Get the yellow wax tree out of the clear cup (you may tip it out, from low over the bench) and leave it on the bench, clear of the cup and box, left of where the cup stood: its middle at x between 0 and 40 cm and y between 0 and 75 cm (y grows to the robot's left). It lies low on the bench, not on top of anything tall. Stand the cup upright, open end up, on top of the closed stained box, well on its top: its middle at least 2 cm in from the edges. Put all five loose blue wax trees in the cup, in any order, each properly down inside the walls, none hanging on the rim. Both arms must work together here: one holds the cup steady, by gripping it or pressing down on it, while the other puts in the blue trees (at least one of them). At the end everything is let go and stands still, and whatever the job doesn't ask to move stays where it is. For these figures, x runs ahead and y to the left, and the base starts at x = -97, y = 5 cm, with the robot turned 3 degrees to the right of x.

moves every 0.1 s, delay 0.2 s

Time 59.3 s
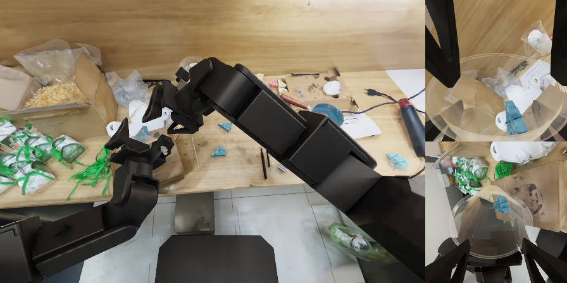C560 R473590316427568491567574508065e569580289 L456598319486504599564577506085e395583245

R549535538509490484500
R552540541508491482500
R551541542510490481500
R549541543511489480500
R545544538511487478500e501468517
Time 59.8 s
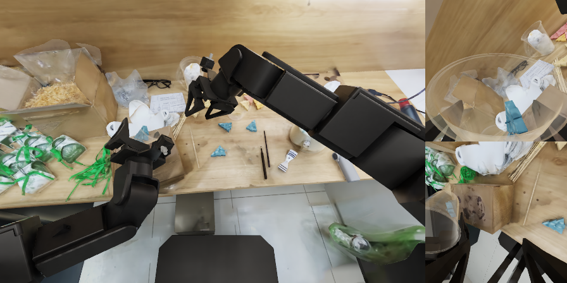C560 R494603332447584490576553539065e583567296 L456598319486504599564577506085e395583245

R543545539512487476500e493470518
R540543538513487476500
R533541534511487479500
R520540523508489484500
R515538519506493489500
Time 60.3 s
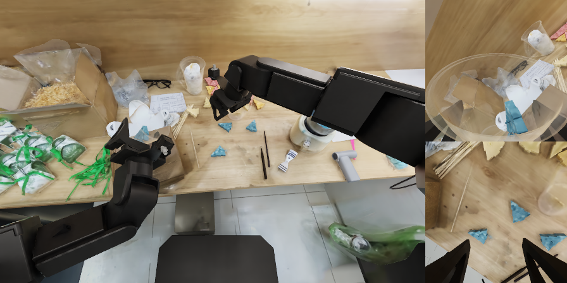C560 R512626348484599501572511568065e581557302 L456598319486504599564577506085e395583245

R512534511503498494500
R510532507501501496500
R506528501
R503523499
R503514501
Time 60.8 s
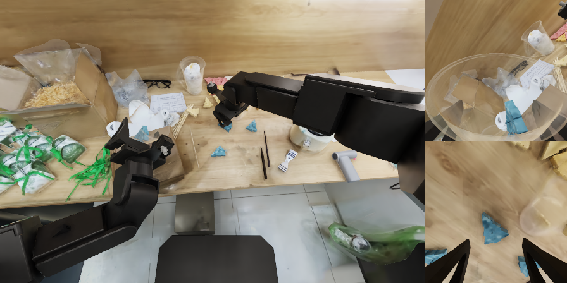C560 R515643353493600507568499574065e571558304 L456598319486504599564577506085e395583245

R504510502
R503505501
R502502500
hold
hold
